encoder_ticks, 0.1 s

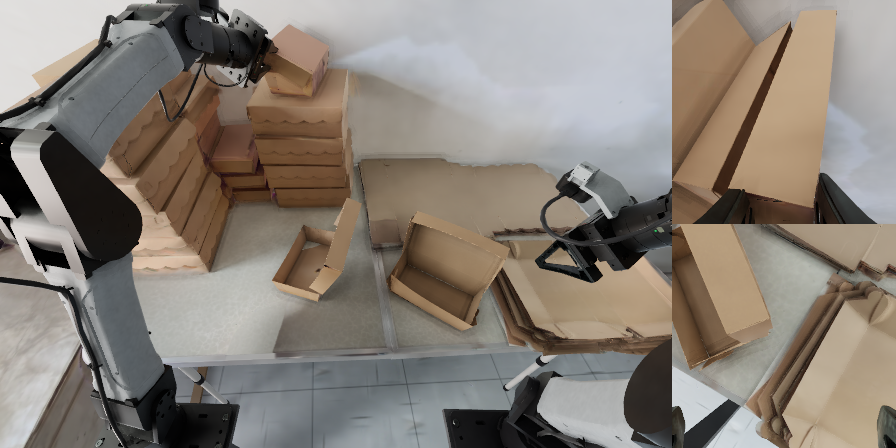R joints -39 71 70 -80 -28 -70, 216 -346 211, 40 28 -87, 56 -83 -1, 95. L joints -10 111 123 -34 11 -60, 550 142 389, 86 -34 -37, 16 -52 84, 32. Camera -82 -12 572, 69 4 -72, 3 -100 -3
1607,2856,2843,1135,1730,1249,95,1934,3314,3446,1661,2170,1360,32

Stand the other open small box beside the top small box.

1607,2856,2843,1135,1730,1249,94,1933,3314,3444,1664,2170,1360,29
